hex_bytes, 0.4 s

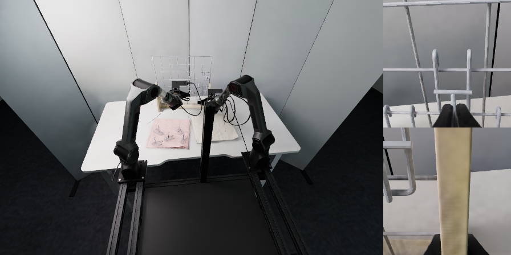R 121 692 980, 1 41 91, 100 -1 0, 11. L -101 612 967, -7 27 96, 100 4 6, 2. Camera 780, 0 70 72, 100 0 0

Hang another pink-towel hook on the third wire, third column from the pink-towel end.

801804802800800800FFF7F17F57E57E77F280CFFF
